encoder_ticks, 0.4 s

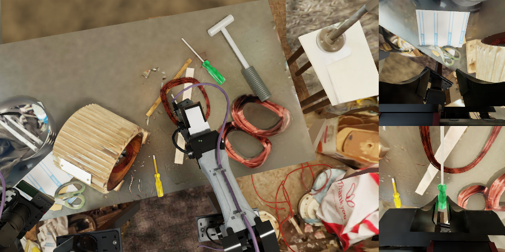R joints 12 90 56 -40 -2 -8, 283 -166 63, 26 10 -96, 35 -93 0, 21. L joints 25 55 50 -65 -6 -14, 151 309 145, 27 24 -93, 65 -76 0, 73. Camera 219 -134 923, 14 -1 -99, -14 -99 0
2189,3074,2686,1594,2021,1955,21,2335,2675,2618,1313,1985,1887,73

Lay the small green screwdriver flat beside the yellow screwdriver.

2348,2981,2571,1591,2086,2211,0,2335,2675,2618,1313,1985,1887,74
